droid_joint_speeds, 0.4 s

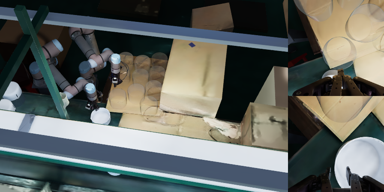R joints 135 -57 80 -113 -90 101, 393 350 107, -1 0 -100, 82 57 -1, 39. L joints 125 -104 110 -100 -98 65, 280 535 285, 15 -9 -99, 50 87 0, 0. Camera 1832 776 2299, -58 0 -81, 1 100 0

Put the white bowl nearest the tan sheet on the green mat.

[0.00, 0.08, 0.07, -0.15, 0.00, 0.00, 0.59, 0.00, 0.00, 0.00, 0.00, 0.00, 0.00, 1.00]
